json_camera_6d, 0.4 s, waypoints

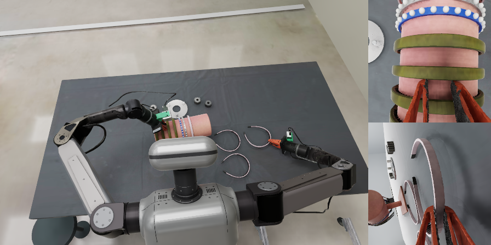R 486 110 1260, -72 -23 65, 38 65 65, 8. L -100 21 1121, 48 33 81, 22 85 -48, 22. Camera 1200, -2 -48 -88
{"right": {"position": [0.486, 0.110, 1.260], "rotation": [0.576, -0.722, 0.383, 0.385, 0.653, 0.652], "gripper": 0.008}, "left": {"position": [-0.100, 0.021, 1.121], "rotation": [0.847, -0.410, -0.338, 0.221, 0.850, -0.478], "gripper": 0.022}}

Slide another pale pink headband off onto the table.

{"right": {"position": [0.497, 0.110, 1.246], "rotation": [0.577, -0.723, 0.381, 0.389, 0.653, 0.650], "gripper": 0.022}, "left": {"position": [-0.101, 0.022, 1.125], "rotation": [0.852, -0.409, -0.327, 0.226, 0.850, -0.475], "gripper": 0.022}}
